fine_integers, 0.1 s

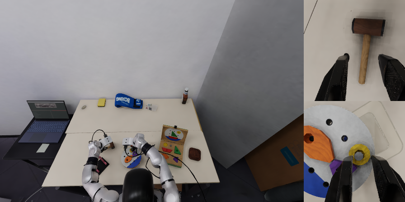R 337 88 104, 1 39 -92, 100 -3 0, 23. L 377 296 74, 43 -12 -90, -79 -54 -30, 36. Camera -62 -44 1023, 69 -2 -73, -3 -100 0
33655,8799,10361,-20312,-19706,-4117,2320,37654,29597,7371,-25795,14462,-6656,3588

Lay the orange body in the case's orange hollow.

33377,8818,12129,-20077,-20199,-4063,2808,37674,29592,7383,-25796,14472,-6665,3624
